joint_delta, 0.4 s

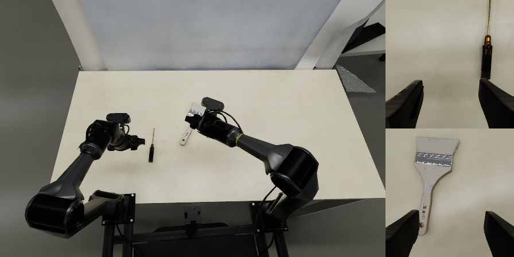R joints 48 97 -69 -28 50 86, 302 -37 169, 48 0 -88, -27 -95 -14, 65. L joints -10 69 -40 2 54 -11, 215 265 139, 23 0 -97, 7 -100 2, 58. Camera -119 13 953, 46 0 -89, 4 -100 2

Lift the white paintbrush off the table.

R573601416453558625495 L469595441484549479491
